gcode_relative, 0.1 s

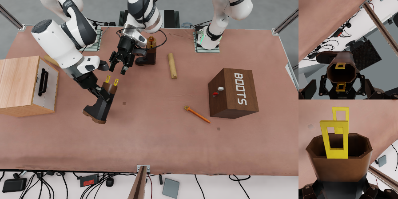R 638 -186 332, 38 32 -87, 44 76 47, 75. L 511 -134 375, 89 -33 -31, 45 76 47, 89. Camera 836 32 936, -32 -1 -95, -2 100 0

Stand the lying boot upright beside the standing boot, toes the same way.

T1 G91 G1 X0.0 Y0.0 Z0.0 A0.0 B0.0 C0.0 S35.6
T2 G91 G1 X9.7 Y-3.9 Z-3.5 A0.0 B0.0 C0.0 S88.5
